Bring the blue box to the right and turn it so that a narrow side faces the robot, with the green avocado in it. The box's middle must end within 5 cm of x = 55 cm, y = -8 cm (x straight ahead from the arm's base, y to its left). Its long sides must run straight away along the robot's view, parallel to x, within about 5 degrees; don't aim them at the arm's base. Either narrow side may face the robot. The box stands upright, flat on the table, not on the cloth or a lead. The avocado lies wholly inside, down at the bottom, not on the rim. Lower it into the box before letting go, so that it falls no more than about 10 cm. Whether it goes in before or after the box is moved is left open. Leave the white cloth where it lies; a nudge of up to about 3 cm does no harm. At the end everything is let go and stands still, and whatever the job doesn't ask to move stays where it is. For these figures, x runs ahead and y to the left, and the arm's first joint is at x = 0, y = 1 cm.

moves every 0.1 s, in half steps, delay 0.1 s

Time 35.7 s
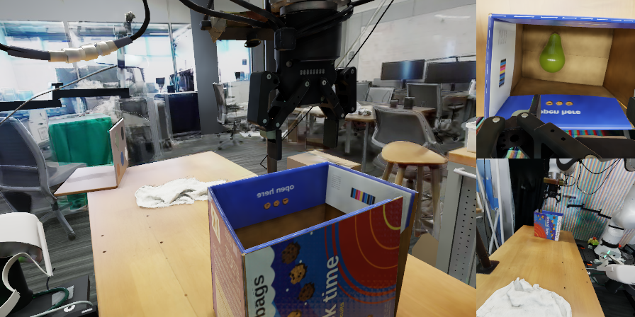C518 R524530334500600500590500544089e408443309

hold
hold
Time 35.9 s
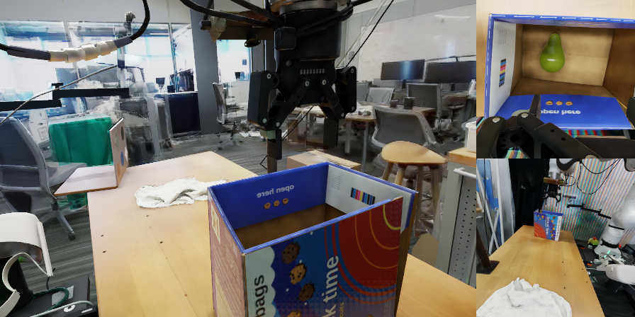C518 R524529334500600500590500544089e408443309

hold
hold
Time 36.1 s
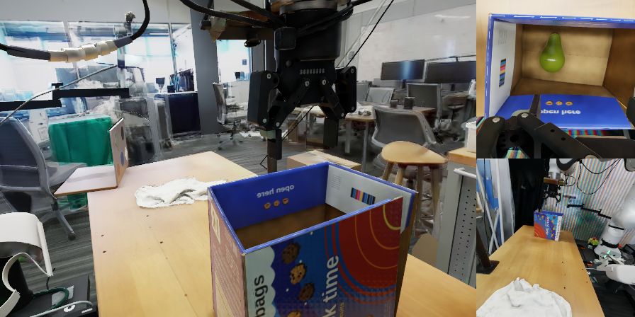C518 R524529334500600500590500544089e408443309

done
